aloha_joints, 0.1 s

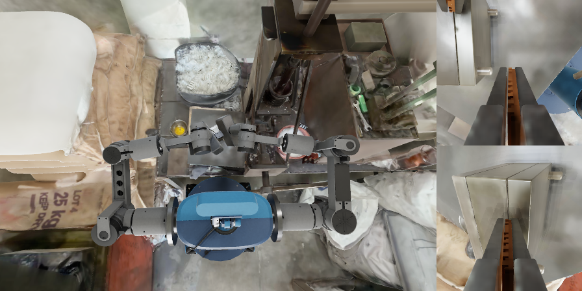R joints 11 88 -83 -93 -70 -36, 399 -5 204, 28 33 -90, -81 -41 -41, 0. L joints -27 93 -77 -112 82 -23, 337 23 229, 11 -19 -97, -85 -52 0, 0. Camera 17 27 1223, 30 -2 -96, -3 -100 1
[-0.465, 1.623, -1.347, -1.947, 1.434, -0.394, 0.00, 0.200, 1.535, -1.446, -1.618, -1.223, -0.623, 0.00]

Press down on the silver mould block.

[-0.465, 1.623, -1.347, -1.947, 1.434, -0.394, 0.00, 0.190, 1.535, -1.449, -1.630, -1.222, -0.620, 0.00]
